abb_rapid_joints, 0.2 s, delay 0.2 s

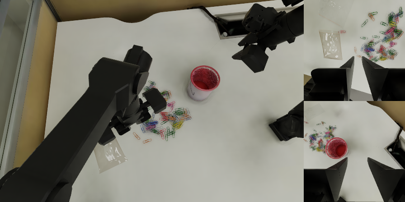R joints 9 66 55 -55 -12 -24, 253 -235 168, 38 28 -88, 58 -81 -1, 50. L joints -41 92 67 -67 0 -49, 200 132 102, -2 1 -100, 13 -99 -2, 19. Camera 49 141 598, 36 -16 -92, -43 -91 0
T_ROB_R: MoveAbsJ [8.6,65.6,55.2,-54.6,-12.4,-23.9], vmax, fine, tool0;
T_ROB_R: g_MoveTo 50.1;
T_ROB_L: MoveAbsJ [-41.4,91.7,66.7,-66.6,0.2,-48.7], vmax, fine, tool0;
T_ROB_L: g_MoveTo 19.0;

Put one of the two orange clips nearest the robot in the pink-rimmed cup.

T_ROB_R: MoveAbsJ [-15.5,71.5,67.6,-69.7,-15.7,-40.8], vmax, fine, tool0;
T_ROB_R: g_MoveTo 49.6;
T_ROB_L: MoveAbsJ [-41.9,93.6,55.6,-53.6,0.3,-57.8], vmax, fine, tool0;
T_ROB_L: g_MoveTo 17.8;
